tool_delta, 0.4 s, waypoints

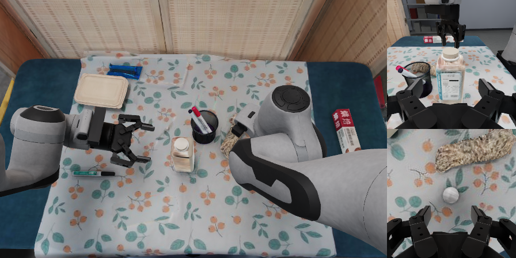R 173 750 246, 0 100 -1, 66 0 75, 62. L -136 687 258, 94 34 -5, -6 0 -100, 85. Camera 865, -2 91 40, 100 2 0

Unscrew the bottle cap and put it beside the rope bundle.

done
